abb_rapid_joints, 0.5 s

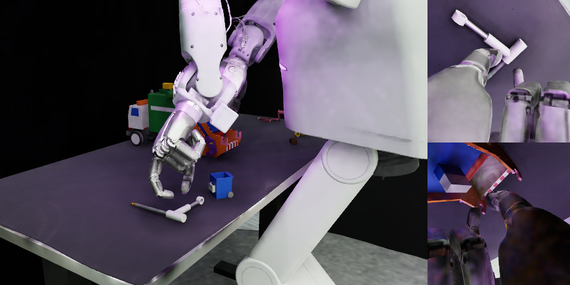R joints 117 -21 -48 105 -126 -13 8, 349 3 116, 21 1 -98, -3 -100 -1, 15, tips -37 -83 196, -33 -103 194, -18 -75 99, 1 -78 91, 19 -87 80. L joints 124 -3 -99 123 36 -41 -26, 224 375 51, -30 7 -95, 8 100 5, 26, tips -43 79 196, -42 113 197, -17 75 101, 3 76 93, 21 82 84. Camera -227 922 338, 54 -80 -26, -83 -56 0
T_ROB_R: MoveAbsJ [116.9,-21.0,-48.0,104.9,-126.0,-12.9,8.3], vmax, fine, tool0;
T_ROB_R: g_MoveTo 15.3;
T_ROB_R: Set_thumb [-36.6,-82.9,196.1];
T_ROB_R: Set_index [-32.9,-102.7,193.8];
T_ROB_R: Set_middle [-17.5,-74.8,99.2];
T_ROB_R: Set_ring [1.1,-78.5,90.6];
T_ROB_R: Set_little [19.3,-86.8,80.1];
T_ROB_L: MoveAbsJ [123.7,-3.1,-99.3,122.6,36.5,-41.2,-25.8], vmax, fine, tool0;
T_ROB_L: g_MoveTo 25.9;
T_ROB_L: Set_thumb [-43.0,78.6,196.3];
T_ROB_L: Set_index [-41.7,113.0,196.9];
T_ROB_L: Set_middle [-16.6,74.7,100.7];
T_ROB_L: Set_ring [2.8,75.6,92.7];
T_ROB_L: Set_little [20.6,82.5,84.1];

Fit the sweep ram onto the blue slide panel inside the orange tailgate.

T_ROB_R: g_MoveTo 17.7;
T_ROB_R: Set_thumb [-36.5,-83.3,195.9];
T_ROB_R: Set_index [-32.8,-102.4,193.6];
T_ROB_L: MoveAbsJ [122.9,-4.1,-99.7,122.1,37.7,-42.0,-26.1], vmax, fine, tool0;
T_ROB_L: g_MoveTo 24.9;
T_ROB_L: Set_thumb [-43.1,78.4,196.3];
T_ROB_L: Set_index [-41.6,112.9,196.8];
